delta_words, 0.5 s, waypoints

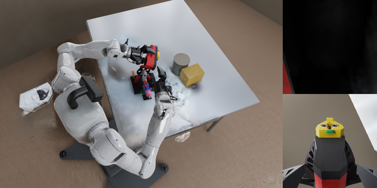R 78 874 664, -15 -1 99, -42 90 -5, 67. L 72 878 784, 89 43 16, -43 90 -5, 64. Camera 1199, 0 86 51, 100 0 0

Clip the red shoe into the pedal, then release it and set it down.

R right 1 down 3 near 15 tipaway 0 open 1 L tipaway 0 close 40
